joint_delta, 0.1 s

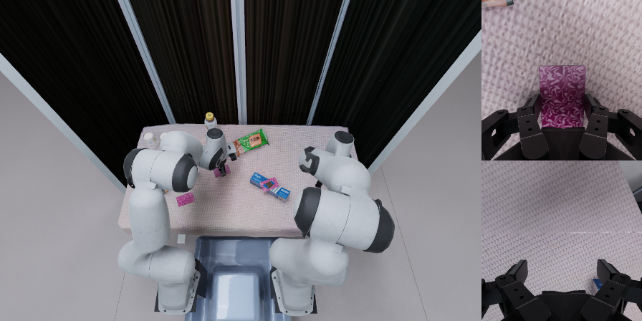R joints -17 -7 -4 -150 -1 142 57, 397 -401 150, -1 0 -100, -85 53 1, 85. L joints -10 28 -7 -127 8 154 2, 523 86 16, 0 0 -100, -94 -34 0, 52. Camera -160 -48 1256, 51 2 -86, 1 -100 -2

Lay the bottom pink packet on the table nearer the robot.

R500500500500500500500501 L502479496490496489501483
